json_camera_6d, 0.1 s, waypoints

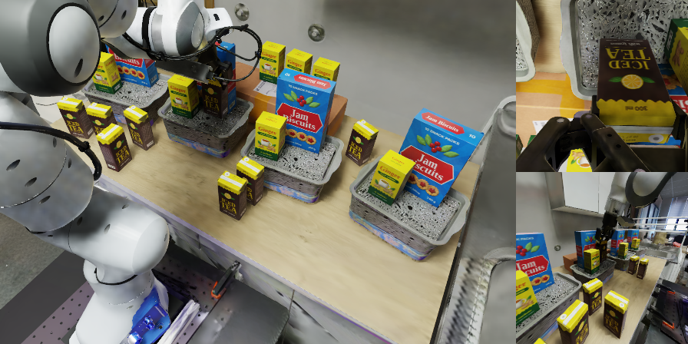R -120 -244 996, 14 40 91, -89 -35 29, 61. Camera 790, 2 -68 -73
{"arm": {"position": [-0.120, -0.244, 0.996], "rotation": [-0.431, 0.849, -0.305, -0.892, -0.350, 0.286], "gripper": 0.061}}

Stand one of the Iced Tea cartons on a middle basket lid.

{"arm": {"position": [-0.115, -0.248, 0.994], "rotation": [-0.418, 0.856, -0.305, -0.896, -0.334, 0.293], "gripper": 0.022}}
